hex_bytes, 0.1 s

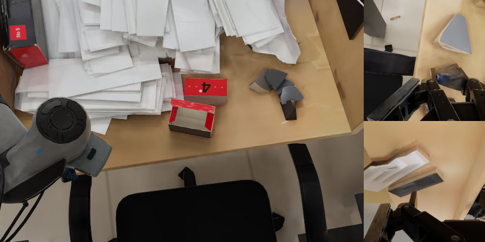R 445 457 410, -6 86 50, -99 2 -15, 87. L -307 838 201, -34 94 8, -30 -19 93, 32. Camera 861, -4 95 31, 100 5 0

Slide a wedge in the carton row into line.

8008008008008008000007FC7FD800800800800FEB
